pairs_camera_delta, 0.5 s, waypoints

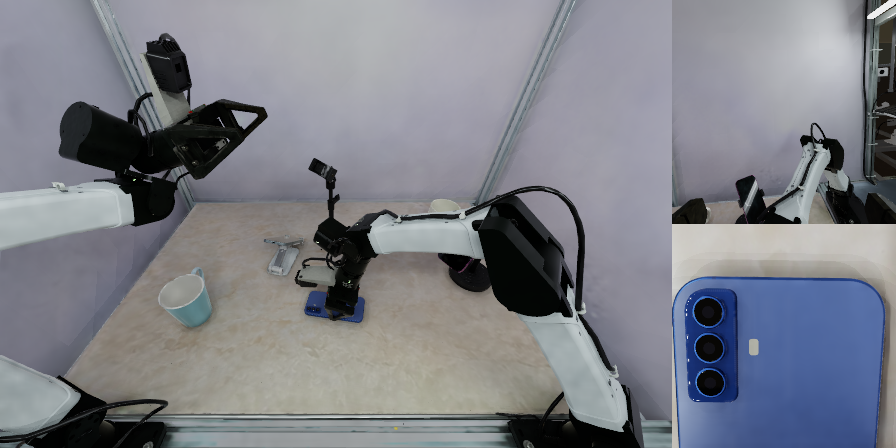R 0 200 630, -26 76 59, 14 -58 80, 72. L -124 -138 349, 95 -16 -26, -10 63 -77, 91. Camera 575, 0 -77 -64

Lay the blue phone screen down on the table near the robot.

R: position x=+65 y=-57 z=-23 rotation rx=+5.3 ry=+2.5 rz=+17.6 grip=-19 | L: position x=+0 y=+0 z=+0 rotation rx=-0.1 ry=+0.0 rz=+0.0 grip=+1
